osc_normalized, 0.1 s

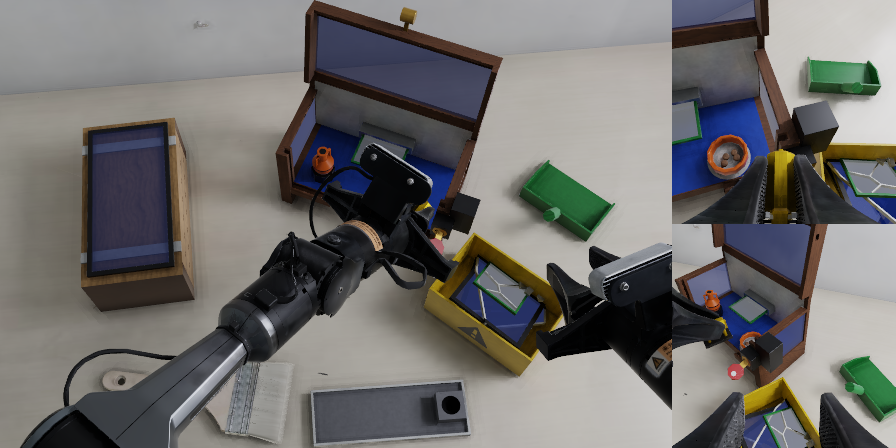R 261 -236 274, 85 22 -48, 25 -97 0, 40. L 387 -110 182, 53 -60 -60, -72 -69 4, 15. Camera 4 33 950, 44 -6 -89, -13 -99 0

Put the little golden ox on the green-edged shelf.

[0.000, 0.000, 0.000, 0.000, 0.000, 0.000, 0.17, 0.091, 0.004, -0.023, 0.000, -0.001, 0.024, 0.83]
